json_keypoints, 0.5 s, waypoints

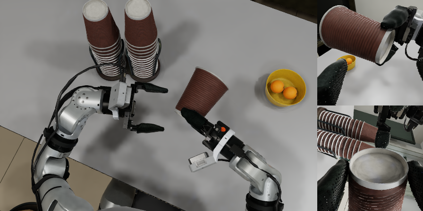R 298 9 264, 30 95 -10, -21 16 96, 64. L 290 69 268, 28 -96 2, -96 -28 -6, 78. Camera 67 -16 961, 31 13 -94, 38 -92 0
{"right": {"points": [262.0, -105.2, 275.5, 307.1, 1.7, 223.4, 289.6, 15.5, 304.7]}, "left": {"points": [256.3, 184.6, 265.0, 242.9, 55.8, 264.8, 336.3, 82.9, 270.7]}}

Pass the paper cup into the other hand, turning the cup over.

{"right": {"points": [252.4, -104.3, 261.4, 336.3, -15.1, 228.3, 271.9, 21.0, 265.1]}, "left": {"points": [281.3, 176.6, 302.9, 257.4, 49.6, 293.4, 344.3, 73.6, 256.1]}}
